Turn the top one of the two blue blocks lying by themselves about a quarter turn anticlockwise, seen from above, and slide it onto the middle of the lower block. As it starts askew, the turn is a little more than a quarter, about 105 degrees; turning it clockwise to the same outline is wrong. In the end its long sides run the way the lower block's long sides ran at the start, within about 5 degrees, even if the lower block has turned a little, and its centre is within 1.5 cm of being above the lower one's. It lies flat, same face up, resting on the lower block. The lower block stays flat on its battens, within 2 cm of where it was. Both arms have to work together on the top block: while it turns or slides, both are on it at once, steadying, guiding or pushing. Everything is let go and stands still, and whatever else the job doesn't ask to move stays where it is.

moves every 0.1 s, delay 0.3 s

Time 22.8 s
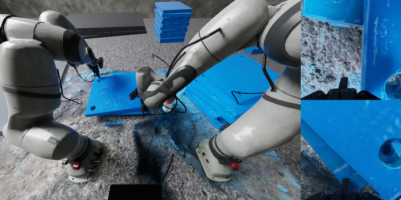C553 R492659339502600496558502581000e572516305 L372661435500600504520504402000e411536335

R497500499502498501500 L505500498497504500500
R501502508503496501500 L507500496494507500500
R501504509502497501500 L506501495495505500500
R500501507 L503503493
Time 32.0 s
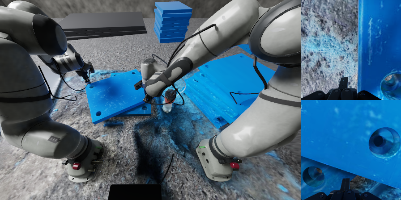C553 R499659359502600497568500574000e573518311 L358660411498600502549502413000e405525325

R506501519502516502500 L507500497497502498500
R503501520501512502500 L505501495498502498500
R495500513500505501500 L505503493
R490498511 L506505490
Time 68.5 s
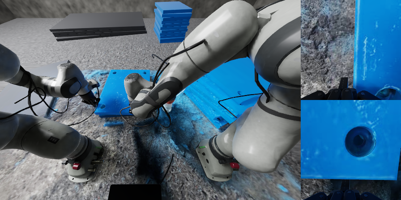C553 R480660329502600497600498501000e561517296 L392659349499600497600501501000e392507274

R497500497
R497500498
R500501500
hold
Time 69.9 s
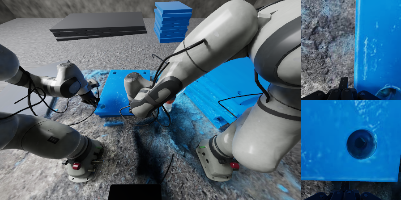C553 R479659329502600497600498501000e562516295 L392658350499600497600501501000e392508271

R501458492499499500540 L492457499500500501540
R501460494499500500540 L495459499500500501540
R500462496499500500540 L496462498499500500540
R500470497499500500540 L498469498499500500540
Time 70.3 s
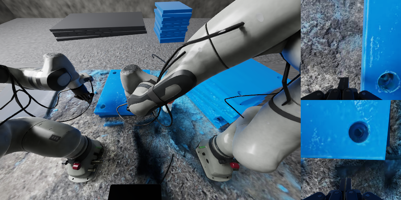C553 R479644325502600498600498502009e570512288 L388644350500600497600501501007e388510255

R500475496499500500540 L498474499500500501540
R500487498499500500540 L499487498500500501540
R500496498500500500536 L499496498500499500540
R500501498499500500527 L499501499500499500534
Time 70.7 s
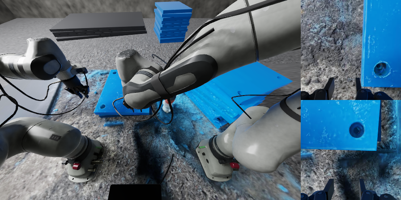C553 R479630324502600498600498502042e576509283 L386630350500600497600500501037e387514243

R500501499500500500517 L499501500500500501525
R499500499500500500508 L499501500500500501516
L499500500500500501508
hold
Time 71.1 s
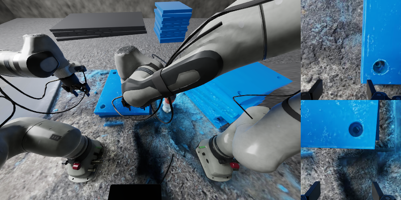C553 R479627324502600498600498502084e577509282 L386627349500600497600500501076e387515241

hold
hold
hold
hold
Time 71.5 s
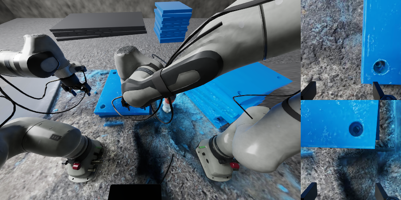C553 R479627323502600498600498502088e577509281 L386627349499600497600501501088e387515241

hold
hold
hold
hold
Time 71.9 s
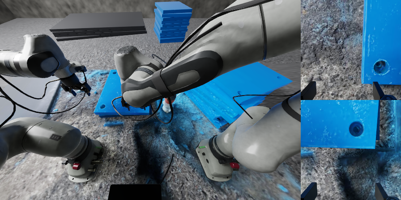C553 R479627323502600498600498502088e577509282 L386627349499600497600501501088e387515241

hold
hold
hold
hold
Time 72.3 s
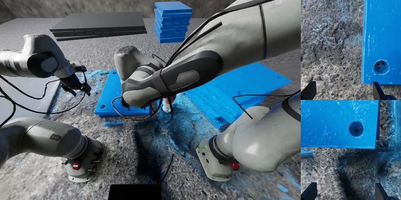C553 R479627323502600498600498502088e577509282 L386627349499600497600501501088e387515241

hold
hold
hold
hold
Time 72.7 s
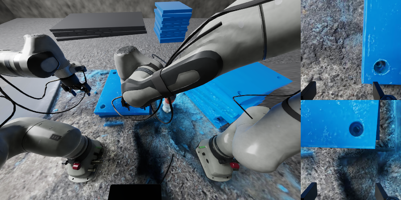C553 R479627323502600498600498502088e577509282 L386627349499600497600501501088e387515241

done
